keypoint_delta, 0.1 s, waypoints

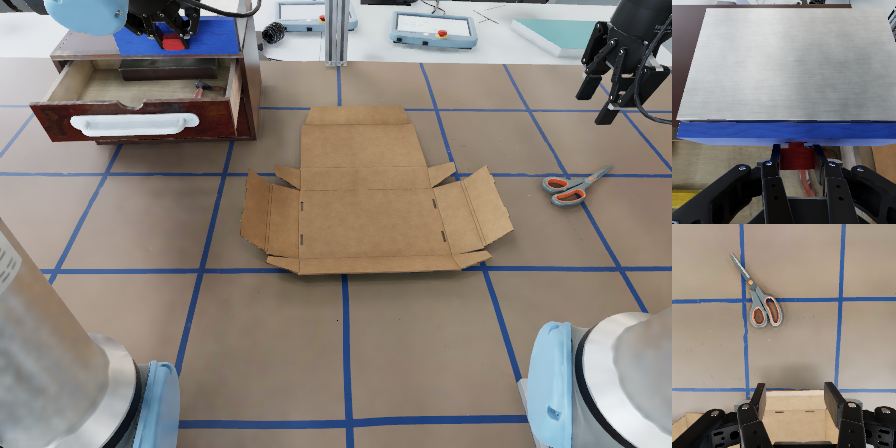R 391 335 523, 0 100 0, 4 0 -100, 60. L -276 337 705, -3 85 52, 100 0 7, 36. Camera 577, 2 76 65, 100 -2 0

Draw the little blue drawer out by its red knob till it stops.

R500499500500500495500500504 L503497454464502495536502500
